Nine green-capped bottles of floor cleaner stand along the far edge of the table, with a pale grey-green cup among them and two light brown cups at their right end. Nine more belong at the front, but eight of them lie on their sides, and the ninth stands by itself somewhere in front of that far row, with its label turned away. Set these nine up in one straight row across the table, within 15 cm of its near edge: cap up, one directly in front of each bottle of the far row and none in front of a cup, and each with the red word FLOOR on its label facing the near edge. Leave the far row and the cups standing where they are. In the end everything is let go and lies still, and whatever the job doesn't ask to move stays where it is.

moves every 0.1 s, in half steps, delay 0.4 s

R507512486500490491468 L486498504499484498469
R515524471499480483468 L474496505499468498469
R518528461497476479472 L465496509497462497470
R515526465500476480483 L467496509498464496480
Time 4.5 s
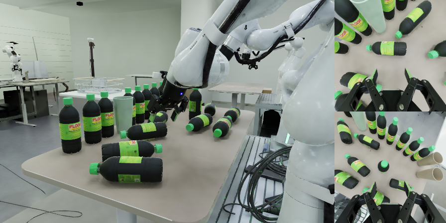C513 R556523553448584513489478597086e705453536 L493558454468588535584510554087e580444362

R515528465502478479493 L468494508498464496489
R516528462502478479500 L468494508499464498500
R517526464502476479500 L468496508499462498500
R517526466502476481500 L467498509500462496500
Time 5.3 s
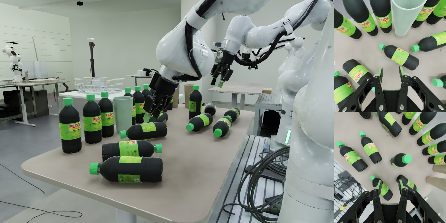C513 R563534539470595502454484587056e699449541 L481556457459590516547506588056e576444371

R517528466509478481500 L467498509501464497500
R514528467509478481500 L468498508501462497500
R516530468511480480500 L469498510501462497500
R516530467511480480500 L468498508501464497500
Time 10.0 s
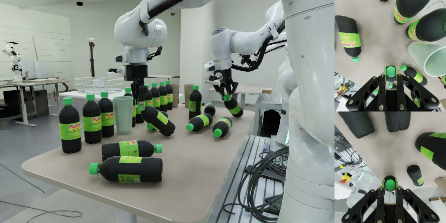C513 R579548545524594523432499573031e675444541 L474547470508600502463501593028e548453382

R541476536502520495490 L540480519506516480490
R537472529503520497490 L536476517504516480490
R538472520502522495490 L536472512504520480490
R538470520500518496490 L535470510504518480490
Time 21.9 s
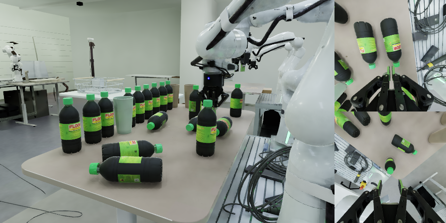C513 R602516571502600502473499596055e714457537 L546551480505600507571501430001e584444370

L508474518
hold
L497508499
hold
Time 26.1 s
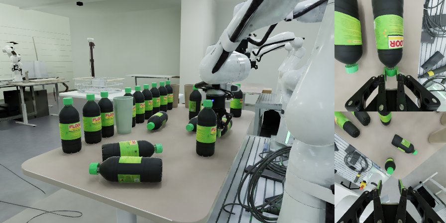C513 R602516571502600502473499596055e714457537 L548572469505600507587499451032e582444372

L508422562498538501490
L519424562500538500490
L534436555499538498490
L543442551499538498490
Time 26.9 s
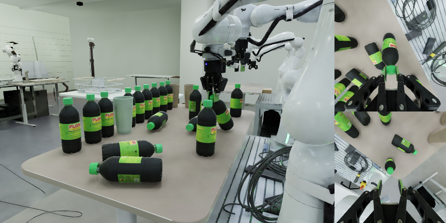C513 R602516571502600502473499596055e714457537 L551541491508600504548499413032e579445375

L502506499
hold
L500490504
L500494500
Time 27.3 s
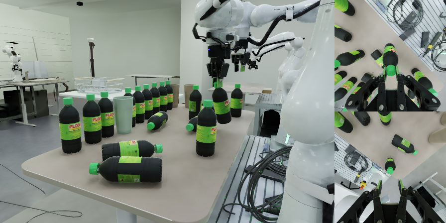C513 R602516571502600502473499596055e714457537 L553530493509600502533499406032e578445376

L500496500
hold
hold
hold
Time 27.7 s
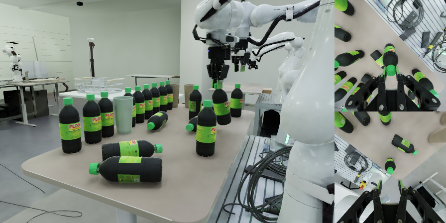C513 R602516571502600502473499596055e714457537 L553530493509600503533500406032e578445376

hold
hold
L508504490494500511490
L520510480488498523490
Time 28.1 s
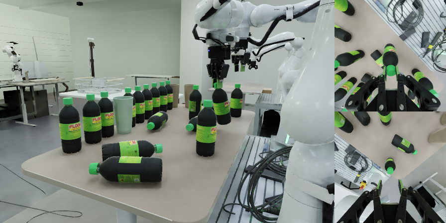C513 R602516571502600502473499596055e714457537 L553530493509600503533500406032e579445376

L527514477485498531490
L522512481488498527490
L504508489492498517490
L498512496495500509490
L497518499
L500522500498500505490
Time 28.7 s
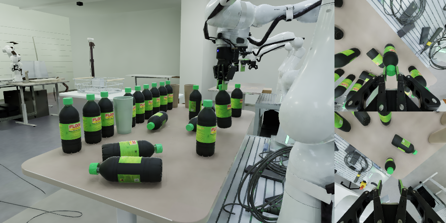C513 R602516571502600502473499596055e714457537 L558532489490599494535497406032e581445376

L501518502
L498514501498500505490
L498514501498500505490
L500516500498500505490
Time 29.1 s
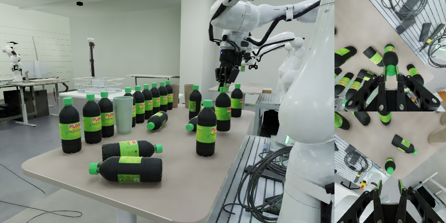C513 R602516571502600502473499596055e714457537 L559535488488599492535496406032e581445377

L501510502
L498504501
L496500502
hold
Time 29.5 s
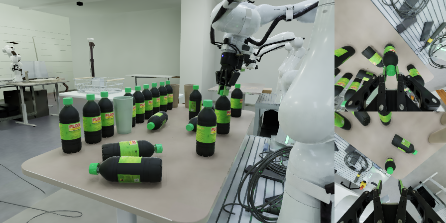C513 R602516571502600502473499596055e714457537 L559537488485598490536496407032e580445377

hold
hold
hold
hold
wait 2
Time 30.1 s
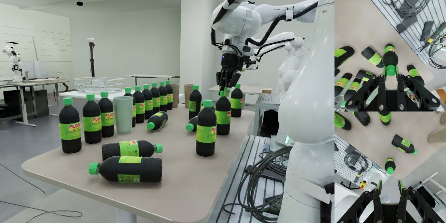C513 R602516571502600502473499596055e714457537 L559538488484598490535497407032e580445377

R488514517500488500500 L500500500500500500525
R476528535499478503500 L500500500500500500525
R466538546499474503500 L500498500500500500525
R470536545499472503500 L499500498500500500518
R472530539499472503500 L498472496498500501509
R471534542497474503500 L497442499
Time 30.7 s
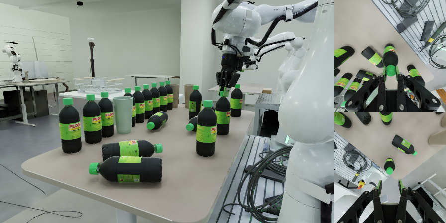C513 R599518574502600502465499594055e712456539 L559537488484598491535497407038e580445377

R482522528498486501500 L497450497
R484520523498486501500 L471478498499486503500
R480520524499480503500 L443496500496474506500
R482524528497484503500 L443490504496478506500
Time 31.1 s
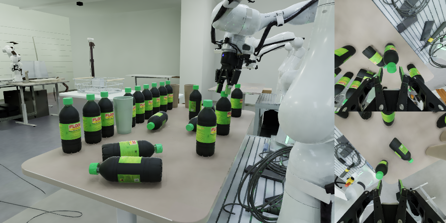C513 R593525583499600501447499585055e707453543 L558532488483598491535497407057e580445377

R483526525498486501500 L451500509496482506500
R484520523498482501500 L447518509497480508500
R481522526498482501500 L432526509496478506500
R480526529498482501500 L431526514495480504500
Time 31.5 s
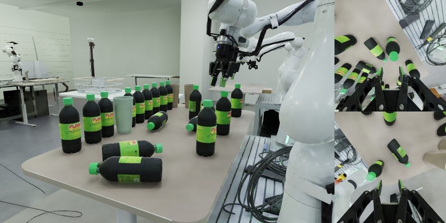C513 R590530588499600500438499579055e703451546 L549527488482597487547497412056e578446379

R479524527499482503500 L437524511496480506500
R479526527499482503500 L440526512496480506500
R482526528497482503500 L438528513495480504500
R481526526498482501500 L436528514495480504500
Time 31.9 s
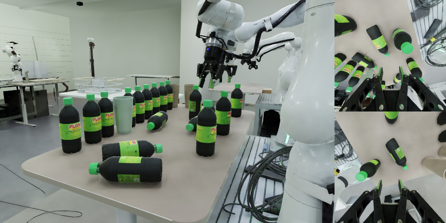C513 R585535593498600499427500569055e697449550 L534532490479596481562498421056e570448387

R481524526496482502500 L438526513495482504500
R478524525496482502500 L438526513494482505500
R478526525496482502500 L438526513494480505500
R481526526498484501500 L439530515494480505500
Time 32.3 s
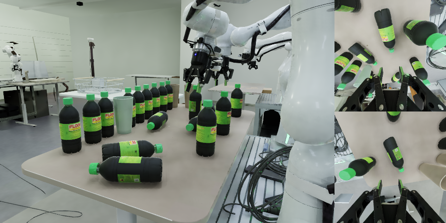C513 R582540599497600497419499558055e690447552 L521538492479595475573498431056e562453394

R482526524498484501500 L438530513495480504500
R482526524496482502500 L438528513494480505500
R481526522496482502500 L439528515493480503500
R481526522496482502500 L440530514493480503500
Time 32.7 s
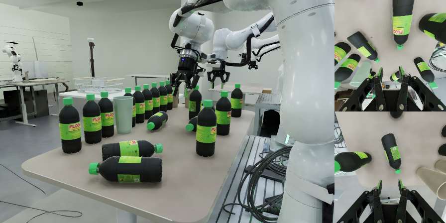C513 R578546604498600496412500547055e683446555 L508543495479593469582499443056e554460403

R484528518496482502500 L441530511493480503500
R488526517496484502500 L447526509495482502500
R490516511498490501500 L467518509496488502500
R494516505498494501500 L478518501496492502500
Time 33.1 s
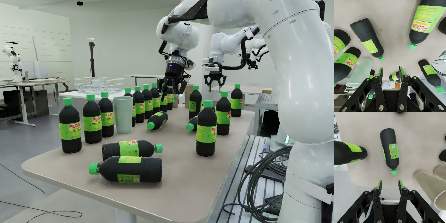C513 R575551608498600494406500535055e676445556 L494550497482591462590499456056e548469411

R496518502498494501500 L484520494495492502500
R497520503498494501500 L483528497496492502500
R496516502 L487524500498494501500
R496512502499496503500 L490514498498496501500
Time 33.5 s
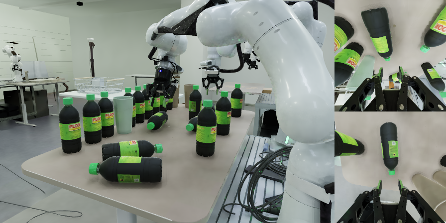C513 R573555610498600493404500528055e670445557 L488553497484590459593499463056e544477417

R499510503 L493510499498496501500
R498510501 L493514499
R498510501498498501500 L493514499498496501500
R496510502498496501500 L493512499
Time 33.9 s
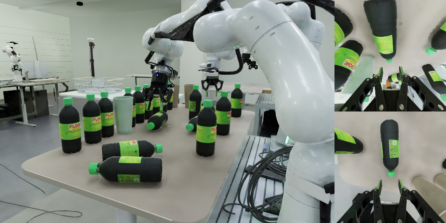C513 R573558611498600493403500525055e668445557 L484557496486589456595499468056e542480419

R499508503 L494510501498496501500
L500508500
L503504501
hold
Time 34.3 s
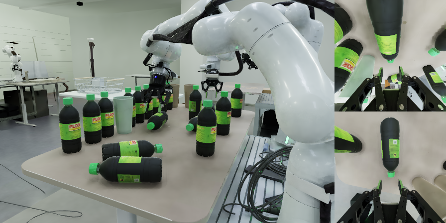C513 R572560611498600492403500523055e667445557 L482560496487588455596499471056e541482420

hold
hold
hold
hold
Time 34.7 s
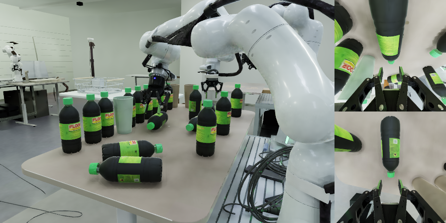C513 R572560611498600492403500523055e666445557 L482560496487588455596499471056e541483420

hold
hold
hold
R497526499 L496526486
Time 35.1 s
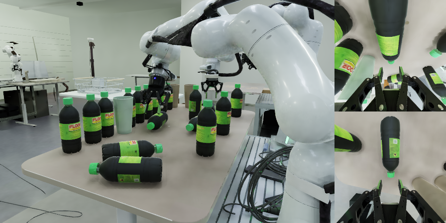C513 R572560611498600492403500523055e665445557 L482560496487588454596500471056e541483420

R497552499 L492552473
R496566500 L490568467
R493558499 L491560471
R494550496 L495552474
R499536498500500500460 L496534482501502502460
R498520501500500500460 L496516491501502502460
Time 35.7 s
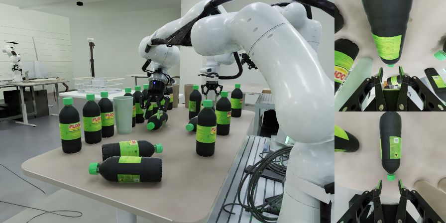C513 R572569611498600492403500523055e661446557 L481569491487588454596499472056e540482419

R498500501500500500460 L498498501501502502460
R501498502500500500460 L501498502500500500460
R503500501500500500468 L500502500500500500465
R502500499500500500469 L498502501500500500470
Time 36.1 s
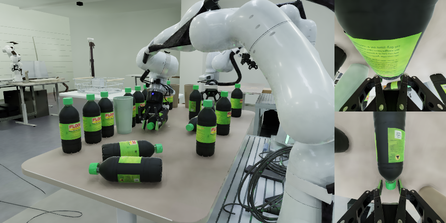C513 R571576610498600492403500523042e655446557 L480577487487588454596499471045e539480416

R499474494500500500469 L503472501504498498470
R498450486 L505442502505496498470
R493420470 L524418500512484497490
R493410461 L542420496514472498490
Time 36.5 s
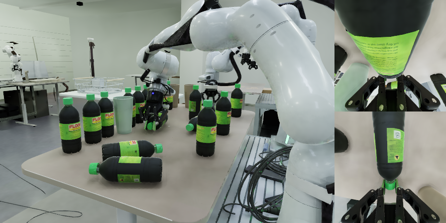C513 R571576610497600492403499523032e656446557 L480576487486588455596500471031e539478415

R490414450 L550436499516466497490
R490420443 L547438501516466497490
R485430434 L541434508517466499490
R482434427 L539432509518466501490
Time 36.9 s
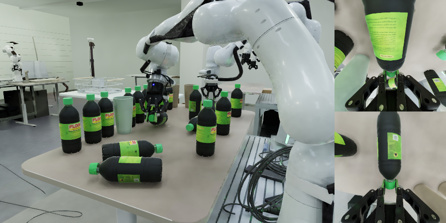C513 R570563605497600491403499523032e665445557 L485563488493591460598500483031e541473412

R483448429 L531442515516472501490
R485460434 L523452516513476500490
R489472448 L514462516512478501490
R487472442 L507456516512476501490
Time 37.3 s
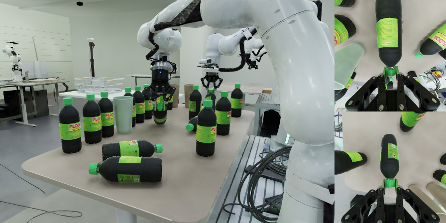C513 R567548592497600491403499523032e675445556 L493551489502595470600500508031e545465405

R486470440 L504452514511476504490
R487472442 L503454512511480504490
R493484470 L503474507507490501490
R494452481 L502462505505482502490
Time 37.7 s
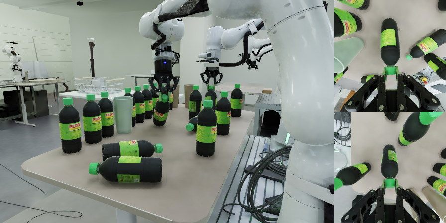C513 R565542580498600492403499523032e679445555 L497542492506598479597500526031e548461401

R494418476 L501442506505470502490
R494428476 L500446504503480503490
R500474489 L503474501
R497510503 L501504502
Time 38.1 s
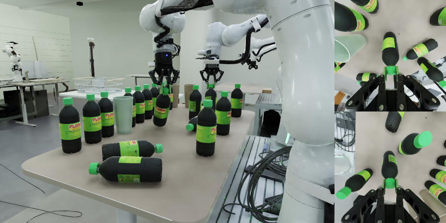C513 R563538572498600492403500523032e680445554 L497536493507599485592500539031e550459399

R495500502 L497500503
R497490499 L496490502
R499492498 L500490500
R499496498
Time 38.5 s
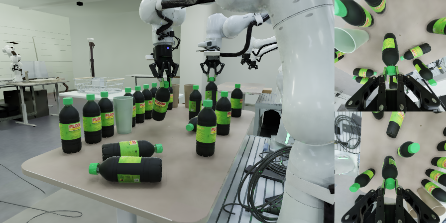C513 R563530569498600492403500523032e682445554 L497531494507599486588500547031e551458399

hold
hold
hold
hold
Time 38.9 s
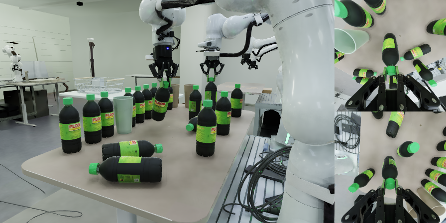C513 R562529569498600492403500523032e681445554 L497530494507599487588500547031e551458399

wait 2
R506500495502516499490 L513496494499492498490
R515500489504532498490 L526490486497482497490
R522500486506538499490 L537486481496478495490
R523498487506538499490 L536486483494480496490
R520498491506538499490 L535490484496480495490
R519500489504538498490 L535490484496480495490
R521500488505538498490 L534488482496480495490
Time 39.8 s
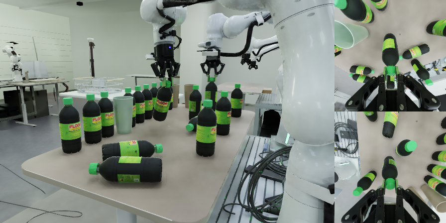C513 R565529567497600494410500544032e684446552 L502527491510598485582500557031e552457397

R521500488505538498490 L536486482495480494490
R519498489505538498490 L535490484495478494490
R519500489504538498490 L534490482496478495490
R521500488504538498490 L534488482496480495490
